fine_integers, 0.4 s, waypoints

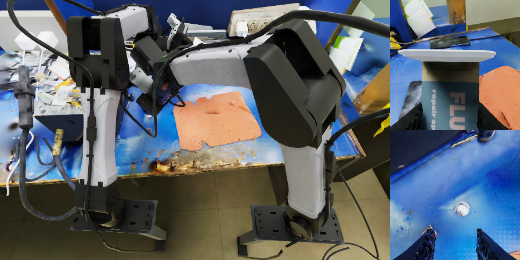R 304 175 78, 21 48 -85, 88 -47 -4, 37. L 442 26 153, -13 -97 -22, -98 15 -9, 37. Camera -75 1 562, 53 5 -85, 5 -100 -3
30408,17515,7824,-23658,-14082,-6310,3726,44247,2559,15344,12055,-15106,10672,3712

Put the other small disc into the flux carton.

31397,17763,6224,-23891,-14425,-6429,3768,44286,2485,15420,12156,-15182,10621,3444
